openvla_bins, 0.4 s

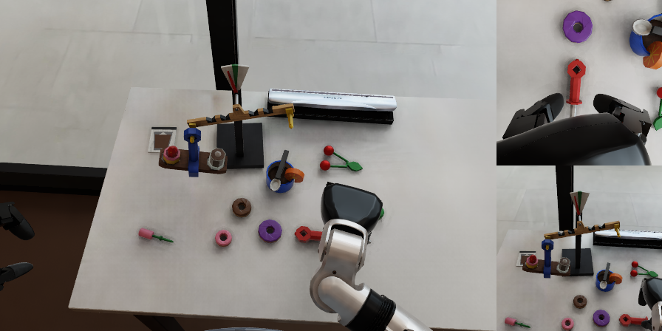R 132 99 705, -10 43 90, 8 -89 44, 36, tips -14 56 126, -15 101 124, -48 37 56. L -317 121 611, 56 29 78, -13 -90 43, 33, tips 23 65 122, 27 106 128, 51 42 48. Camera 709, -1 -50 -86

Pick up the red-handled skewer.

129 128 128 126 128 131 84 128 128 128 128 128 128 128 128 128 128 128 128 128 128 128 79 128 128 128 128 128 128 128 128 128
